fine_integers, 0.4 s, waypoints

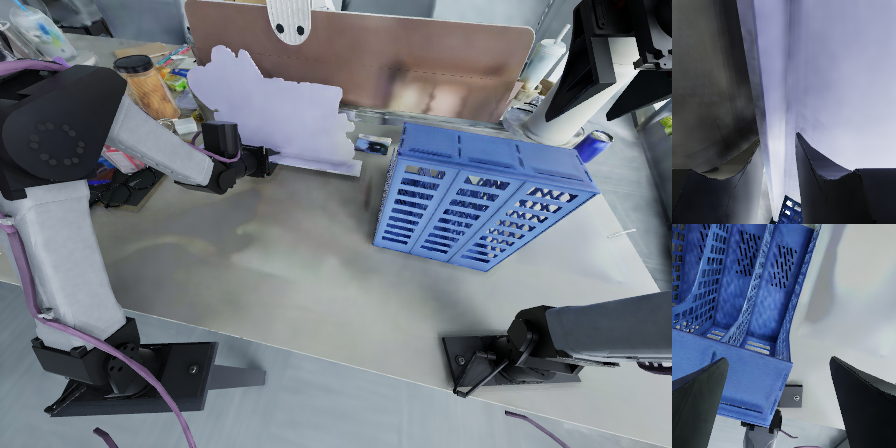R 272 -352 300, 47 1 -88, 3 -100 0, 87. L 517 152 19, 85 -22 -47, 46 -10 88, 25. Camera -21 -3 459, 56 -3 -82, -3 -100 2
27210,-35225,30003,-30446,-403,-7522,8700,51690,15192,1942,16961,13405,7797,2452

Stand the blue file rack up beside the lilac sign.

27215,-35224,30014,-30443,-407,-7531,8700,46756,16410,2618,17162,13448,7878,3392
